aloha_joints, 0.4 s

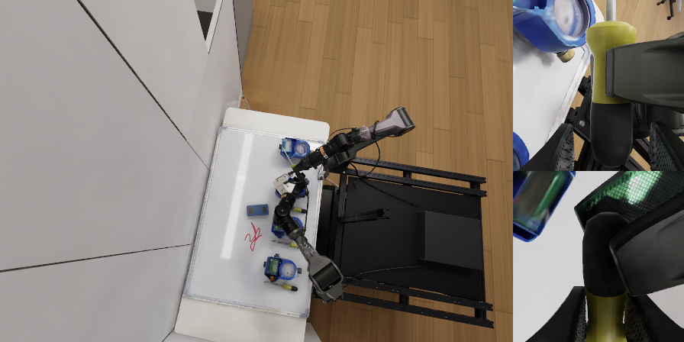R joints 29 41 -28 9 26 -113, 213 -176 238, 67 46 -58, 37 47 80, 19. L joints -47 108 -81 -68 55 31, 198 -142 233, -30 -82 -49, -51 -30 81, 38. Camera 342 119 1288, 4 -24 -97, -99 -16 0
[-0.812, 1.878, -1.418, -1.184, 0.960, 0.547, 0.38, 0.513, 0.711, -0.483, 0.162, 0.450, -1.975, 0.19]

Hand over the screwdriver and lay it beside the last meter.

[-0.829, 1.893, -1.430, -1.191, 0.939, 0.549, 0.37, 0.513, 0.711, -0.483, 0.162, 0.450, -1.975, 0.00]
